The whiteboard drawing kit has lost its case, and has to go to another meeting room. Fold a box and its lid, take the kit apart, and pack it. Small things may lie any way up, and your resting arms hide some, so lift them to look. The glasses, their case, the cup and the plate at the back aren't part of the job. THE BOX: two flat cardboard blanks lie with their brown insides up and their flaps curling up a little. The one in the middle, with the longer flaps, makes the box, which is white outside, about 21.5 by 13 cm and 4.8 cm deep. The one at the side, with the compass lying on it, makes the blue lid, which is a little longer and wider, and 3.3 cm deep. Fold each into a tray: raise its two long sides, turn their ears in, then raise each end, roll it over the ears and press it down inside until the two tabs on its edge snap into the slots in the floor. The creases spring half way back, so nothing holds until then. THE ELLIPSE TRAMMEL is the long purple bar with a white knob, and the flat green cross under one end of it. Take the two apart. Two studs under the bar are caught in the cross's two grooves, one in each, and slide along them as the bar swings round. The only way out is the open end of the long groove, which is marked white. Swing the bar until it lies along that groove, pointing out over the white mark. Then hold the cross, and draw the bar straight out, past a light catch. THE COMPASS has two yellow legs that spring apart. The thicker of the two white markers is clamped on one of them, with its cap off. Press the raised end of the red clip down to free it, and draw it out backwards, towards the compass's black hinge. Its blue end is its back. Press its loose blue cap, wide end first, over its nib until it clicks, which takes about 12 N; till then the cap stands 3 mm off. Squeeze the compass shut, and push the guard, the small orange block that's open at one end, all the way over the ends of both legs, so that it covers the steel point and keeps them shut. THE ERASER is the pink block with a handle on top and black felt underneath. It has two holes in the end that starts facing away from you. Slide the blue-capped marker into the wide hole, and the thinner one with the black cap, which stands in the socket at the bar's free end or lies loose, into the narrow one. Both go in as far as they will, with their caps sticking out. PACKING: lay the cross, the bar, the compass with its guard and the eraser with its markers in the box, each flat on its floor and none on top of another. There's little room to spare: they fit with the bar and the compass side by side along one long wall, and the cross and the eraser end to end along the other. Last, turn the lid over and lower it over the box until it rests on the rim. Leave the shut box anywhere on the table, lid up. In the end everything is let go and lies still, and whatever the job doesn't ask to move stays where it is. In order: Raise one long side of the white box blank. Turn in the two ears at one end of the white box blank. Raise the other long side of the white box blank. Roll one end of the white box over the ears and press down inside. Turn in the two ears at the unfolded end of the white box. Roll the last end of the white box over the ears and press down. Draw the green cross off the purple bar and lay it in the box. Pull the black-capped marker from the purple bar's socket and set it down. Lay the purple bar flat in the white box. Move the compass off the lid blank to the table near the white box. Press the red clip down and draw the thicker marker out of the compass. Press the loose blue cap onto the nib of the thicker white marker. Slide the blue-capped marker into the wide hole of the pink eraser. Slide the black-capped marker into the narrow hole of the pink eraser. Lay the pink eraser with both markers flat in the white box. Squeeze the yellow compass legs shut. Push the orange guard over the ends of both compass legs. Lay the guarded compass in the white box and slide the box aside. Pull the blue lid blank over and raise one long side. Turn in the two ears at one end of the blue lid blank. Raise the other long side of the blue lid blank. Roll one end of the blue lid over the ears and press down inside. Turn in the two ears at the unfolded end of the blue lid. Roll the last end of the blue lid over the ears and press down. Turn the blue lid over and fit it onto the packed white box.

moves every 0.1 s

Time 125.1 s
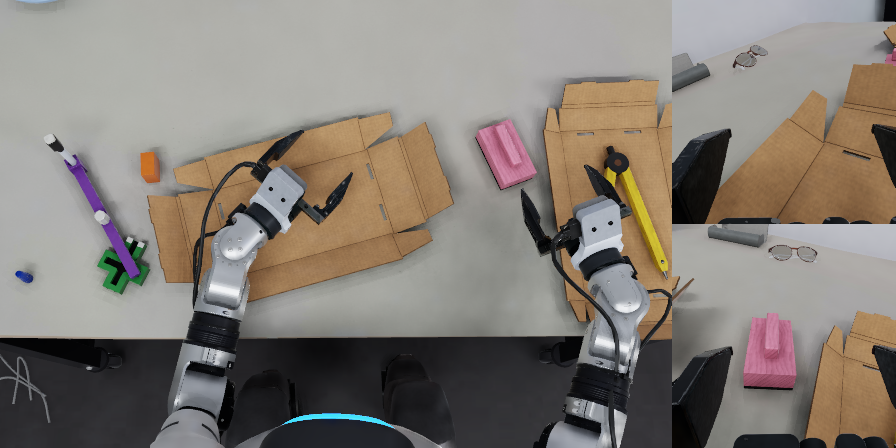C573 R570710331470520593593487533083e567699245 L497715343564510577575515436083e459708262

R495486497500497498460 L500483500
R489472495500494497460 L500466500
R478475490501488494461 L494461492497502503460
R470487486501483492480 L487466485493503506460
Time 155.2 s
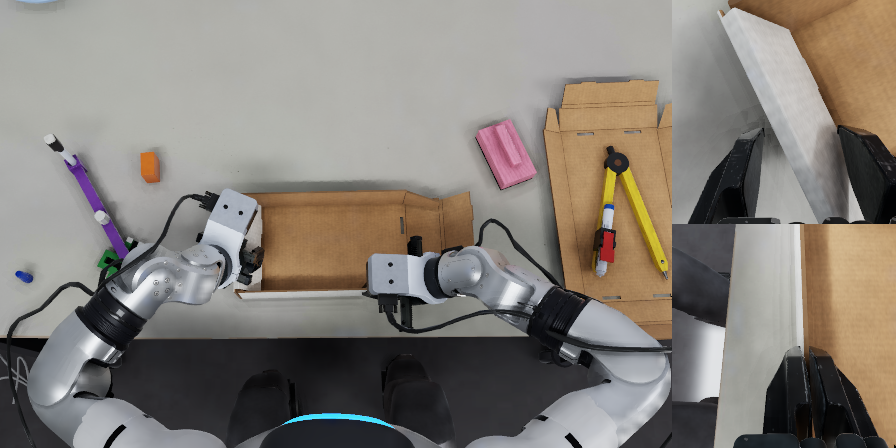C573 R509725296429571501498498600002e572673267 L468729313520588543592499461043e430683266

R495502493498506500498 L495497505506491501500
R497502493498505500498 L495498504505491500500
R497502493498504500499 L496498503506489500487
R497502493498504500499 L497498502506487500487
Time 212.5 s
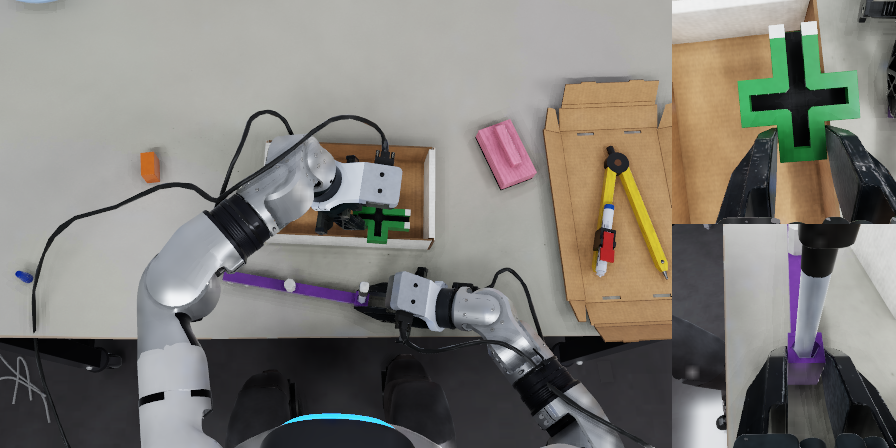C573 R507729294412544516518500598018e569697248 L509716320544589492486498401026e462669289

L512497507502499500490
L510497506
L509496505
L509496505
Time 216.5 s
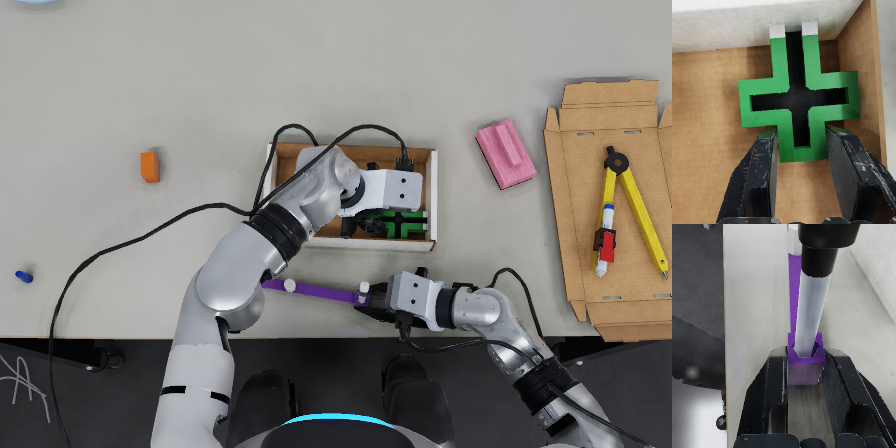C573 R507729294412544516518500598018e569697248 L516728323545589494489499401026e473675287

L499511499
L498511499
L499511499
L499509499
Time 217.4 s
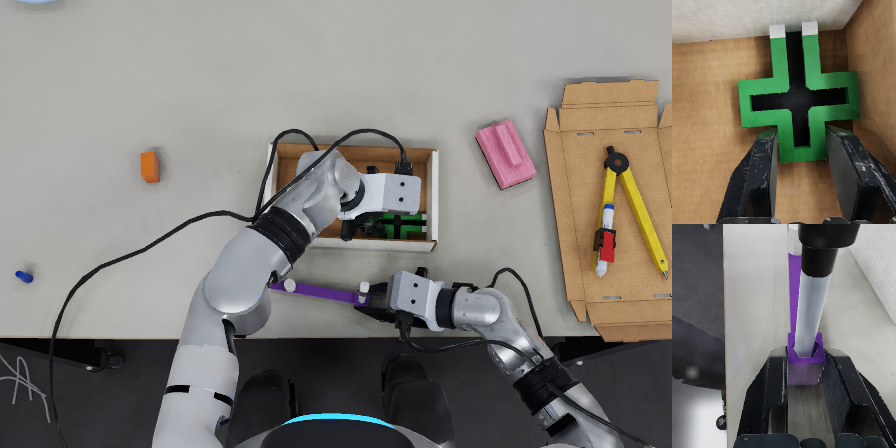C573 R507729294412544516518500598018e569697248 L516731323545589494489499401026e474677287

L499503498
L498503499
L498503499
L498503499
L499503498
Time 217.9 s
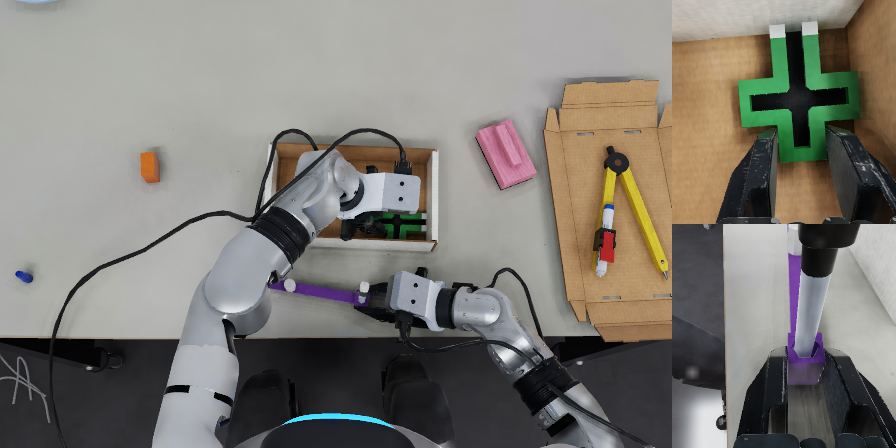C573 R507729294412544516518500598018e569697248 L516731323545589494489499401026e474677287

L499503498
L500503498
L500502498
L499502498
L499502498
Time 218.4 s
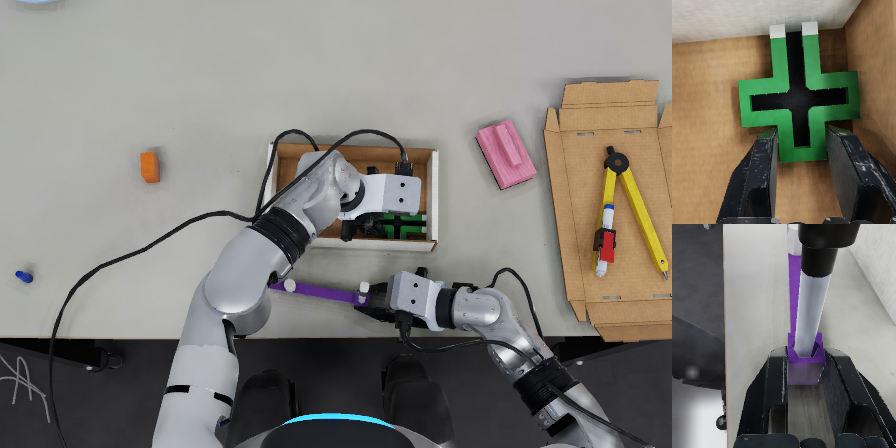C573 R507729294412544516518500598018e569697248 L516731323545589494488499401026e474677287

L499502499
L499503499
L499502499
L499502499
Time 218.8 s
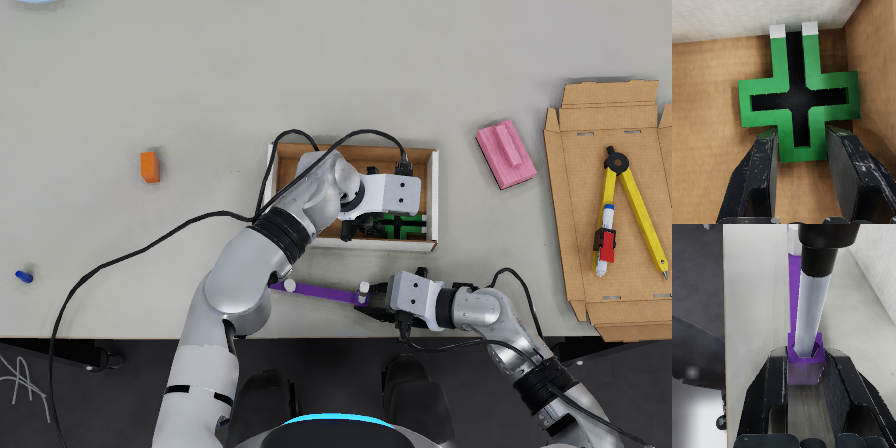C573 R507729294412544516518500598018e569697248 L516731323545589494488499401026e474677287

L499502499
L499502499
L499502499
L499502499
L499502499
L499502499
L499502499500500500514
L500501500500500500507
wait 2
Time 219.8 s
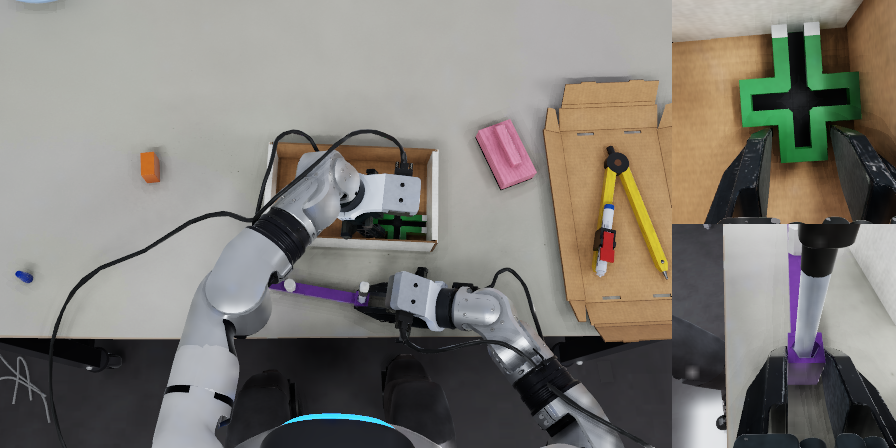C573 R507729294412544516518500598018e569697248 L516731323545589494489499401033e474677287

L500494499
L500489499
L500482498
L501478498
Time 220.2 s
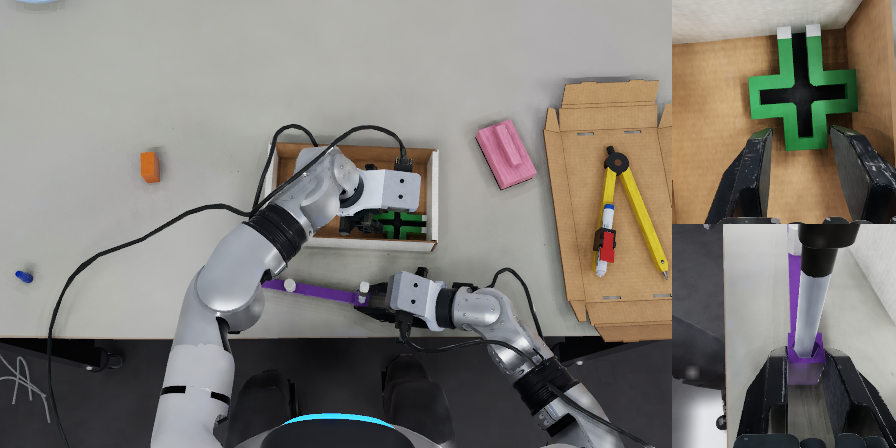C573 R507729294412544516518500598018e569697248 L515727324543590496489501401033e472675288

L501467497
L500459496499499497500
L490464491499496490508
L483474485500494483508
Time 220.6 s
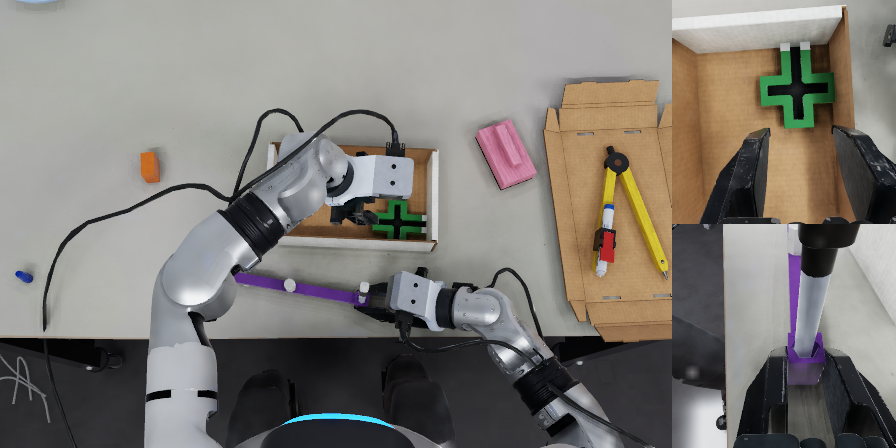C573 R507729294412544516518500598018e569697248 L513716323546588497490501400036e465670289

L481479481501494479500
L486478479503495478500
L489477479504495477500
L489477479504495477500
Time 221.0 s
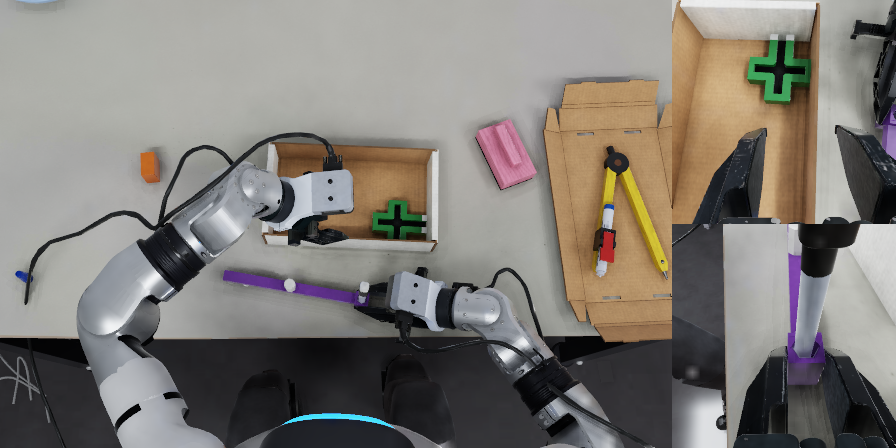C573 R507729294412544516518500598018e569697248 L502712317567574504504502400040e443675281

L493478477505495477500
L497478475505494476500
L502481471505494476500
L504481470506494476500
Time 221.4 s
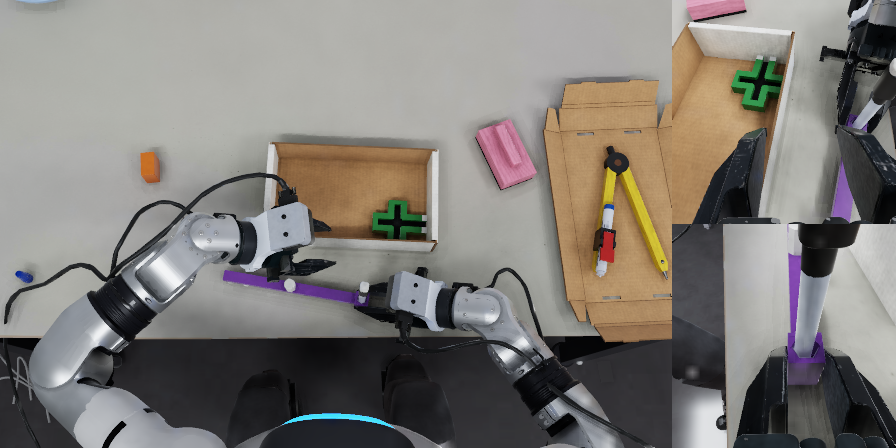C573 R507729294412544516518500598018e569697248 L498710309581557512513502401040e431680270

L505482471506494478500
L504483475506495481500e488513465
L504485480505496484500e492511471
L502487490505497490500
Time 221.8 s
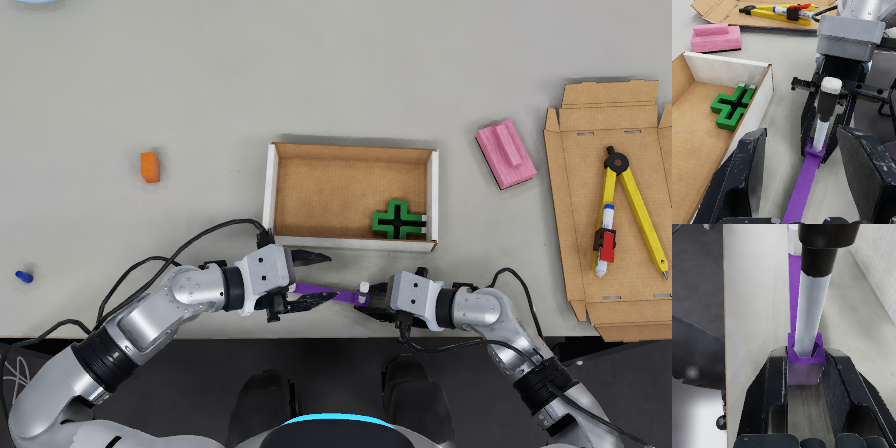C573 R507729294412544516518500598018e569697248 L499707299591536520521500402040e425685257

L501489492505498492500
L500494491503497493500
L499496489502497493500
L500495490502498494500
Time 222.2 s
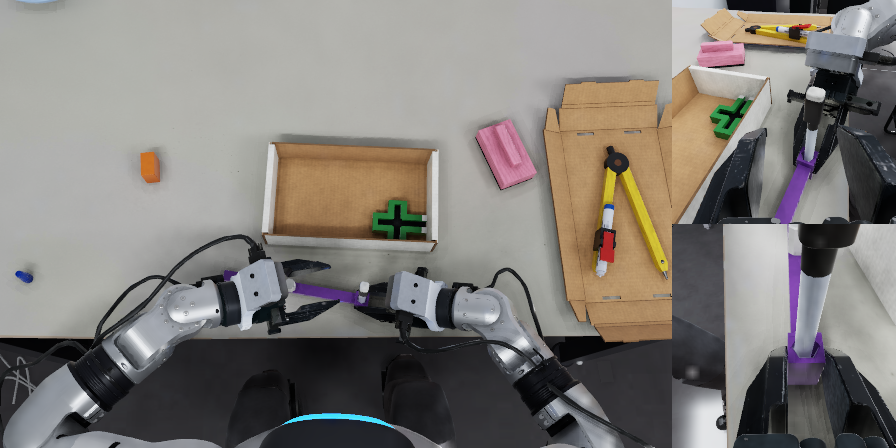C573 R507729294412544516518500598018e569697248 L499706296593528524525500403040e424685252

L500495491502498494500
L500496491502498495500
L499497490502498495500
L500497493501499496500
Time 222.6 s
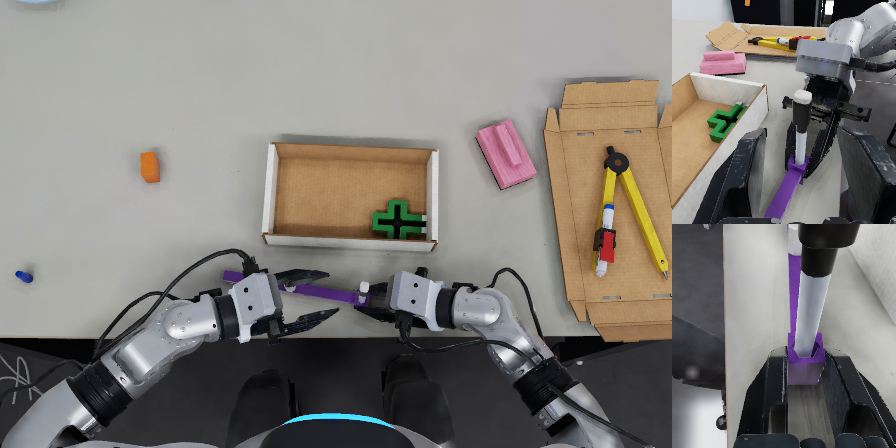C573 R507729294412544516518500598018e569697248 L499705293594522527527500404040e424686249

L500497495
L500498497
L500499497
L500499497
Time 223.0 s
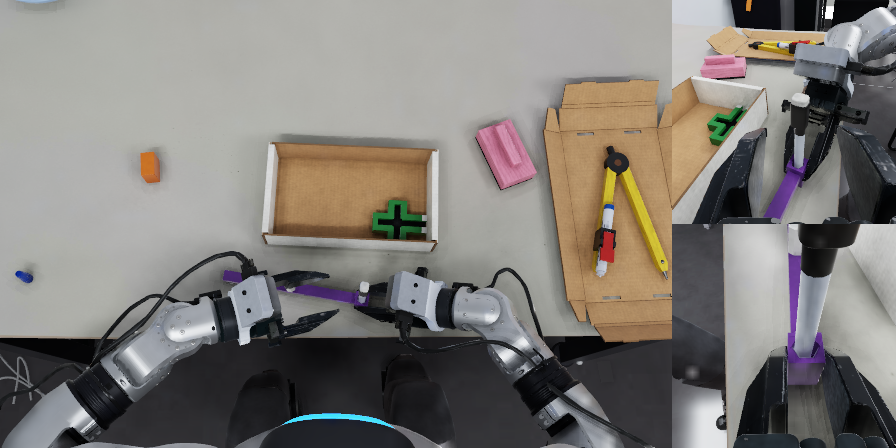C573 R507729294412544516518500598018e569697248 L499705293594520527527500404040e424686248

L500499497
L500499497
L500500497
L500500497
L500500497
L500500497
L499500497
L500500497
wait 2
L504503501500506500494
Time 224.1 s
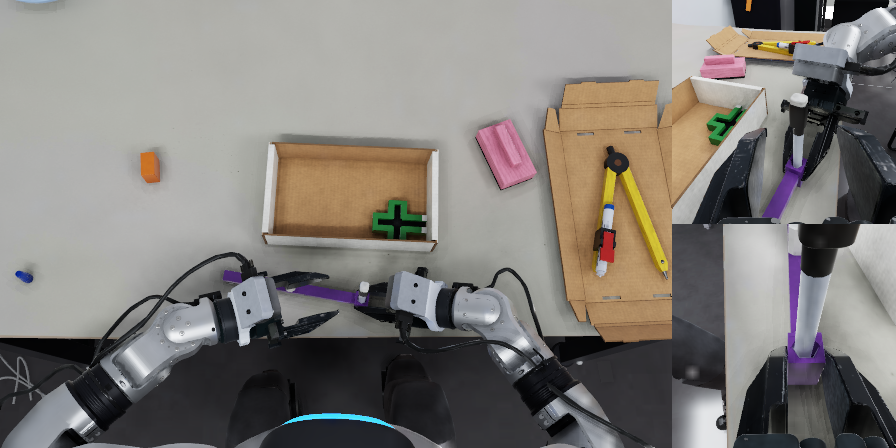C573 R507729294412544516518500598018e569697248 L499704293594520526527501404039e424687249

L509505503500512500494
L511510504499516501500
L510515503497516502500
L510515503497516502500
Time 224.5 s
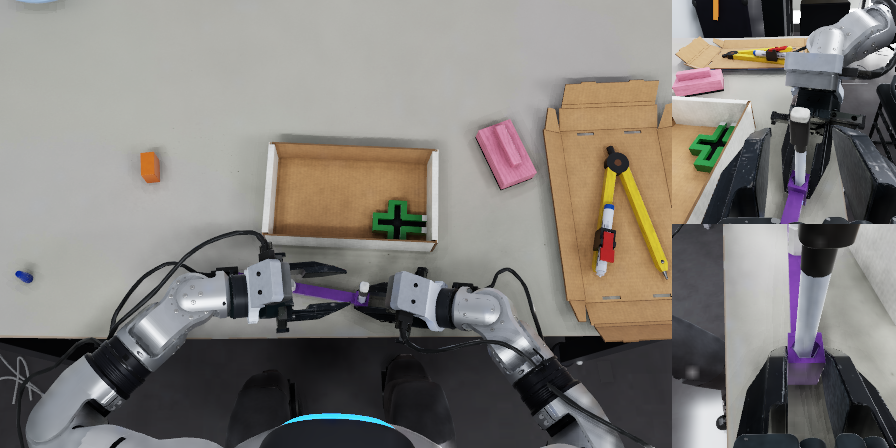C573 R507729294412544516518500598018e569697248 L504705295598519509509502400035e428691256

L509514503498514502500
L506511501498510502500
L505508500498505501500
L506504499
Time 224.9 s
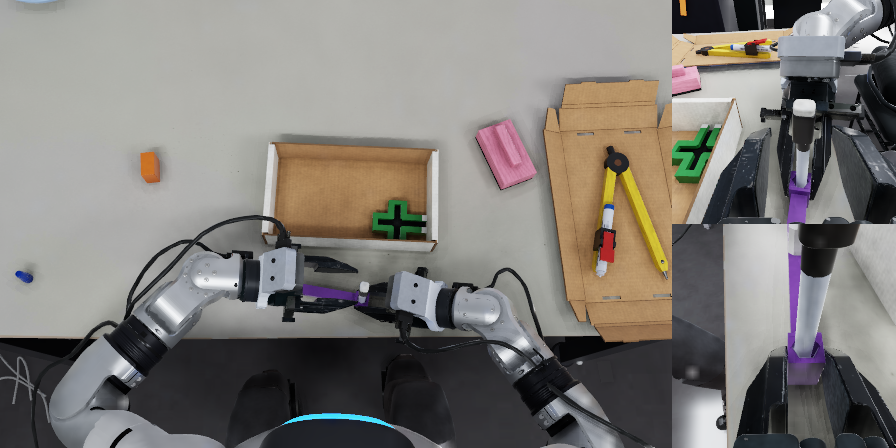C573 R507729294412544516518500598018e569697248 L507709296598521498498501400035e432693261

L507502499
L507502499
L508502499
L508502500
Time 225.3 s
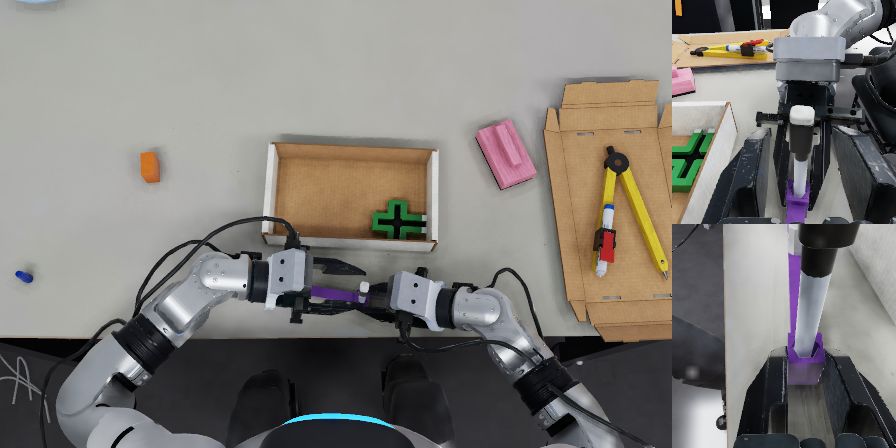C573 R507729294412544516518500598018e569697248 L509709295598520497496500400035e434694262

L505502499500501500466
L502502500500500500466
L501500500500500500481
L501500499500500500487
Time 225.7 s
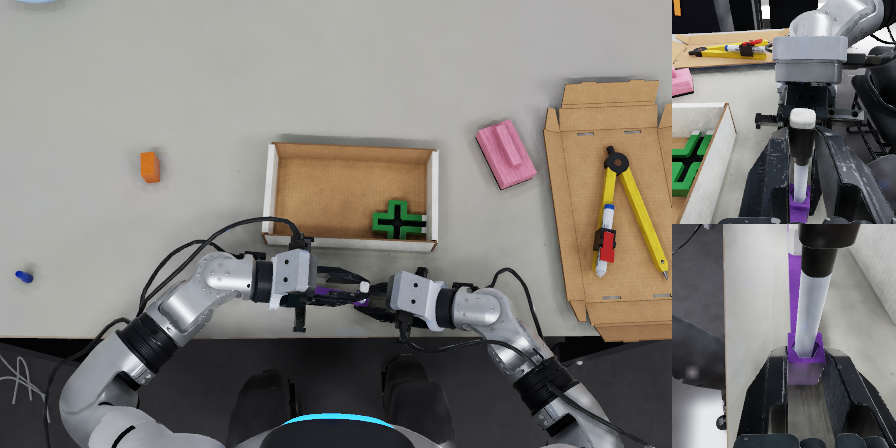C573 R507729294412544516518500598018e569697248 L510710295598521496496501400013e434694262

L501500499500500500488
L501500499500500500488
hold
hold
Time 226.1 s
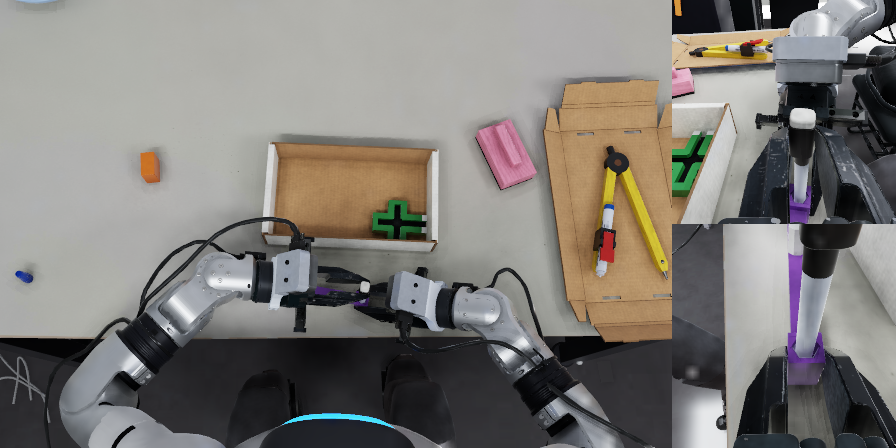C573 R507729294412544516518500598018e569697248 L510710295598521497496501400013e434694262

hold
hold
R500501500 L500495499
R499502500 L500490499
R500502500 L500486500
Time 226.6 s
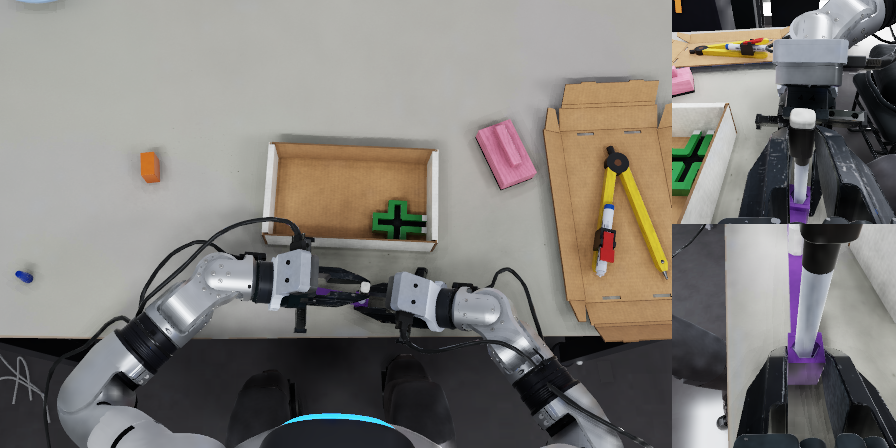C573 R507729294411544515517500598018e569697248 L510709295598522497497501400013e434693262

R500502500 L500483501
L500482501
L500482501
L500487501
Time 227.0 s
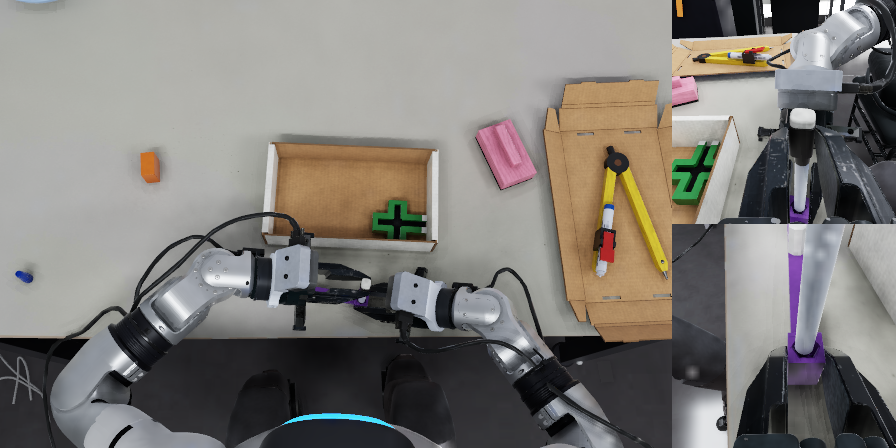C573 R507729294411544516517500598018e569697248 L510704295598522497497501400013e433691263

L500488501
L500489502
L500488502
L499488502
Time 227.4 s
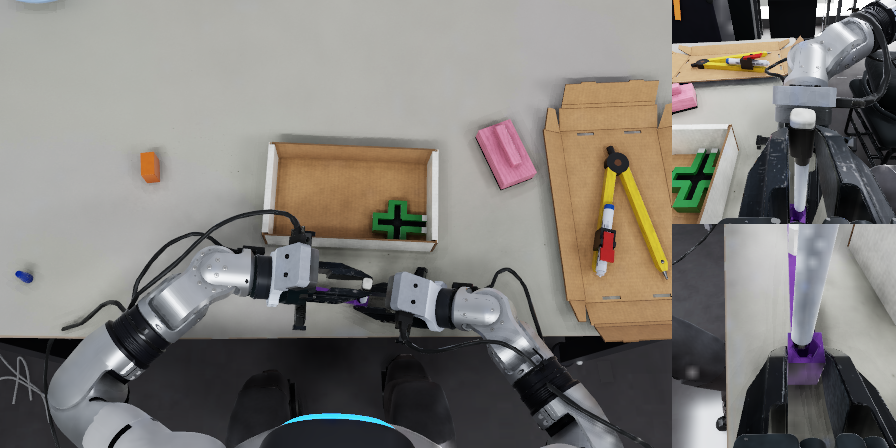C573 R506729294411544516517500598018e569697248 L510701294598521496496500400013e432690264

L499488502
L499488502
L499491502
L499494502
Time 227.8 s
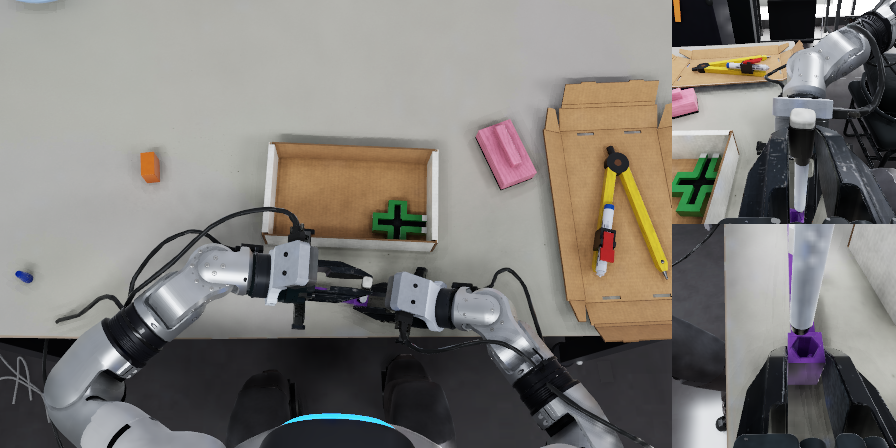C573 R506729294411544516517500598018e568697248 L510699294598521496496500400013e432689265

L499496503
L499496503
L499497502
L499498502
L499498502
L500498502
L500498502
L500498502
L500498502
L500498502
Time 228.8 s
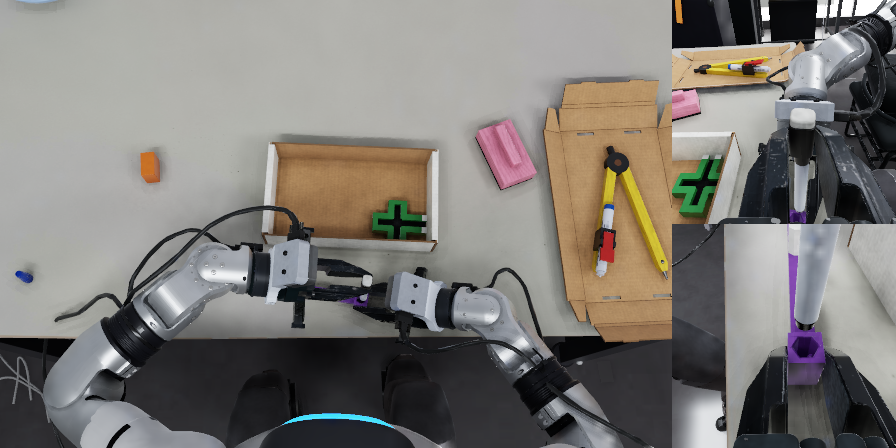C573 R506729294411544516517500598018e568697248 L510698295598521496496501400013e431688265

L499499501
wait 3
R500500500500500500523 L485499502503504505490
R500499500500500500523 L470498504507508511490
R500497500500500501518 L475498505507506509490
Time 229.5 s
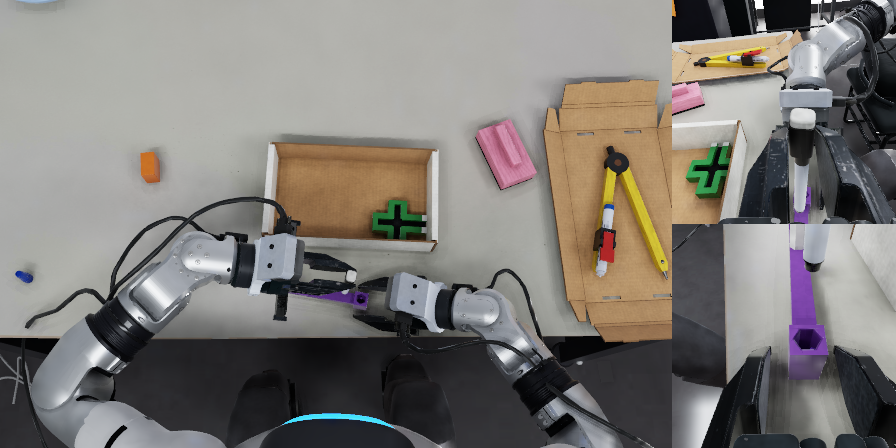C573 R507730294412545515518501598038e568697248 L504697296596528493492505400013e430685265

R499495501 L474499505508506510490
R499495501 L468498505509508513490
R499495501 L474498505507506511490
R499495501 L474499505507506511490
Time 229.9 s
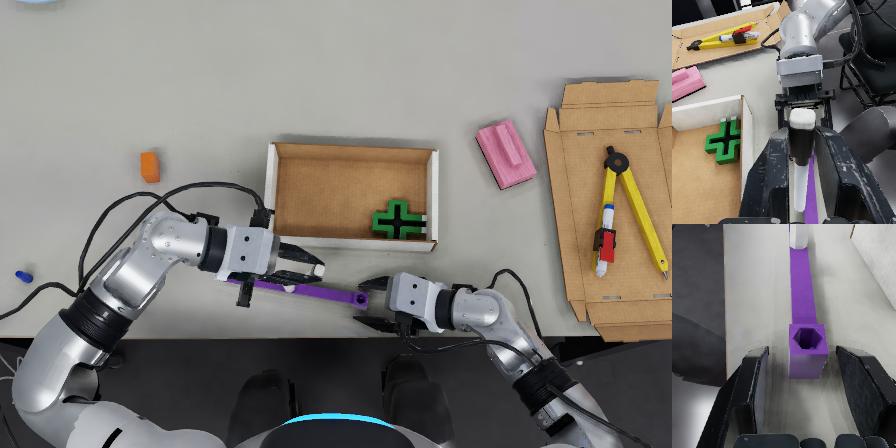C573 R507730294412545515518501598040e568697248 L495696298591540488482512402013e427679265

R499495501 L468500506508508513490
R499495501 L462501508511509516490
R499495501 L463503507511509516490
R499496501 L467507506512509517490
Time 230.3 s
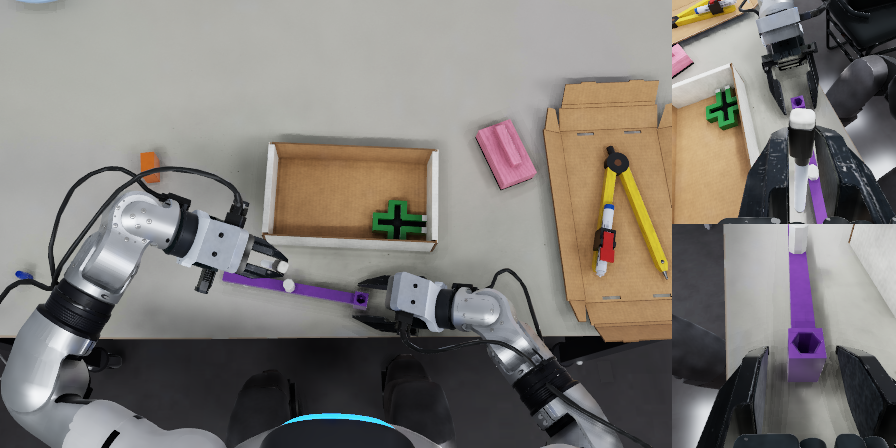C573 R507730294412544516518501598040e569697248 L484696300581557483467519407013e427675265

R500498501 L469509507512509517490
R500484500 L472513506511510518490
R501470500 L473515505510509518490
R496464500499505498505 L476517505511510518490e499486502
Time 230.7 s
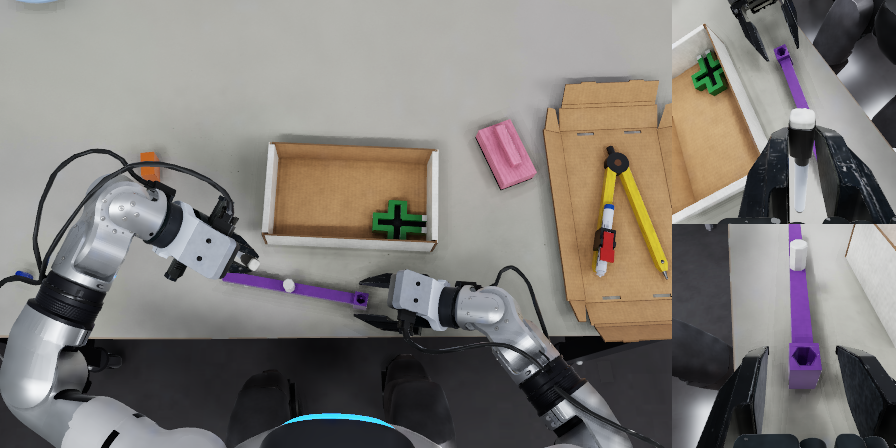C573 R507724294412544516518501598041e570695248 L475700302566574484452524416013e427673267

R490467502498509497505 L477517504511510518490e499485501
R486479501497513495500 L477519503510510518490
R485490502496515494500 L478521502509509517490
R485497501495516493500 L478519504510509518490
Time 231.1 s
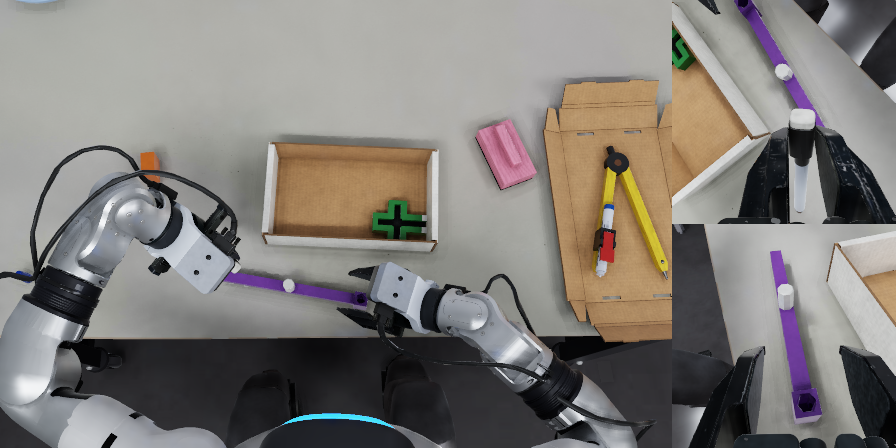C573 R501716295418549528534503594044e569695251 L468705303548587487436524427013e427669267

R486498502495516493500 L477517505511510518490
R487500501495516492500 L477517505511510518490e499488499
R488500501495516491500 L478516505511510518490e499486498
R489502501495516491500 L477518503510510518490
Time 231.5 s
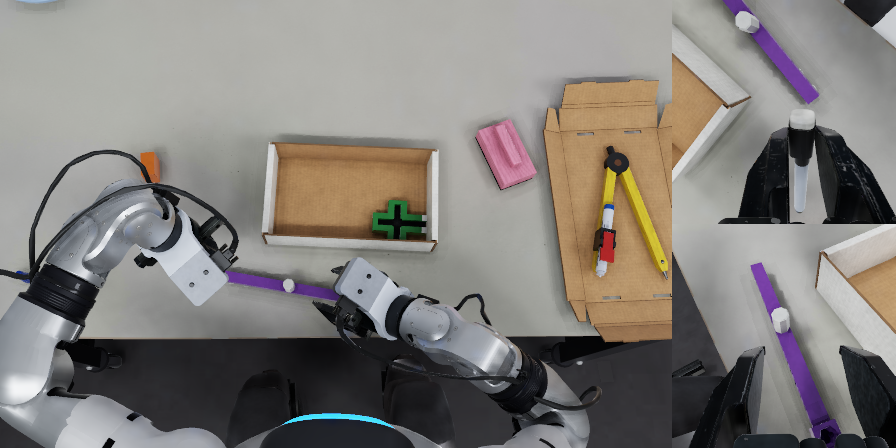C573 R495715296428556540552506585044e559701256 L461710305528596496423520439013e426666267

R490502501496516490500 L478521501509510518490
R491503502496516490500 L478518503510510518490
R491503501495515490500 L478517504510510518490
R489504499494514490500 L477516505511509518490
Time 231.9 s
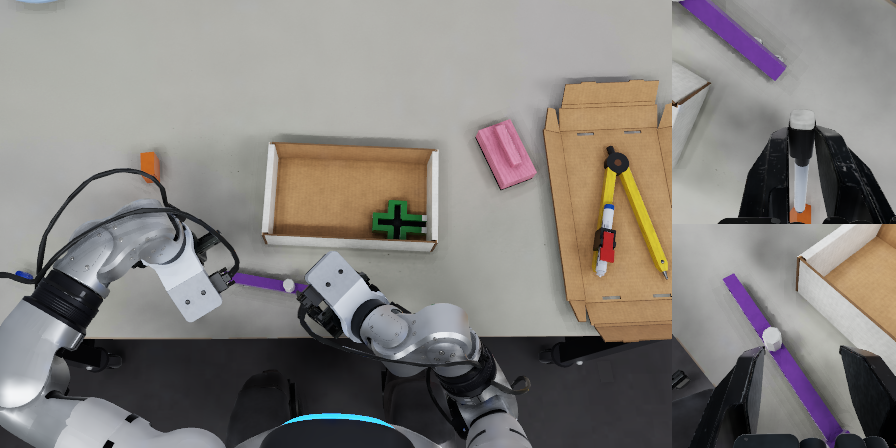C573 R491714298444564553570502571044e543705261 L455716306509599506413511452013e426666265

R484501496493513493500 L476516505511509518490
R484502496494512493500e488489517 L480520504509508515490
R486502496495511494500e497485521 L485522504507506511490
R488502496496509495500 L488521503505504508490
